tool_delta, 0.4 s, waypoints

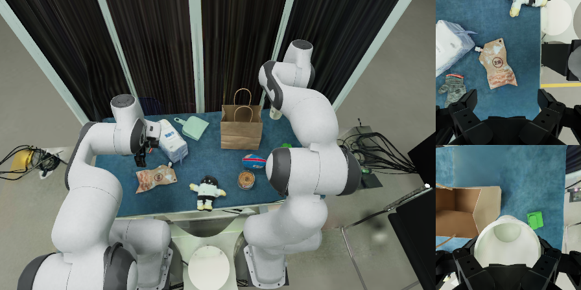R 291 877 748, -2 100 2, 100 2 3, 73. L -276 912 507, -2 100 -2, 2 -1 -100, 85. Camera 1220, 2 85 52, 100 -2 0

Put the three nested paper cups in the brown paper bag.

R523385503503498504500
